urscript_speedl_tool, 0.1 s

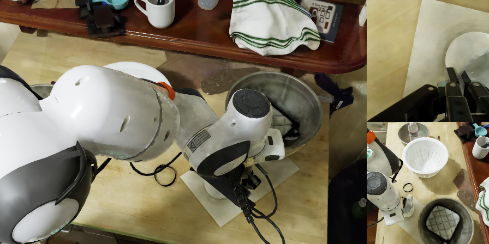R 122 932 434, 1 100 2, -74 -1 67, 7. Camera 1025, 0 84 55, 100 0 0

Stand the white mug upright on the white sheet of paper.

speedl(in_tool([0.003, 0.002, -0.008, 0.00, 0.00, 0.00]), a=5)
rq_move(255)
